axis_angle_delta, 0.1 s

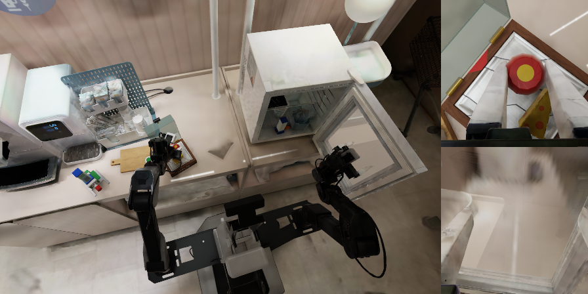R 139 -531 317, 15 -99 -5, -99 -15 1, 98. L 484 169 100, 60 -40 -70, -56 -83 0, 37. Camera -51 93 1136, 41 -12 -90, -28 -96 0

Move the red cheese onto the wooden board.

right position: 0.0 0.0 0.0; rotation: 0.26 0.42 -0.87 0.1; gripper: 9.8
left position: -3.3 4.8 -0.6; rotation: 0.40 0.85 0.34 1.3; gripper: 2.9
